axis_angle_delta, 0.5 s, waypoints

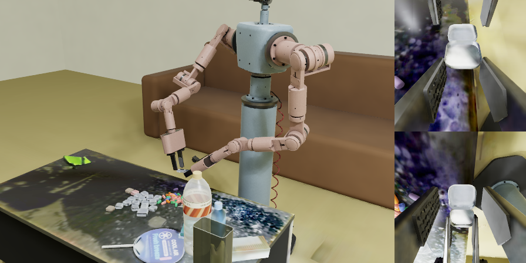R 408 -84 79, -10 23 -97, -81 -59 -6, 46. L 368 -31 57, 46 -63 -63, -81 -59 -1, 34. Camera 939 1679 943, -32 -88 -34, -94 34 0

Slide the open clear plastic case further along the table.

right position: -0.2 0.5 -0.2; rotation: -0.86 -0.51 0.01 2.9; gripper: 4.7
left position: 0.2 0.1 -0.1; rotation: -0.07 0.20 0.98 0.5; gripper: 2.9
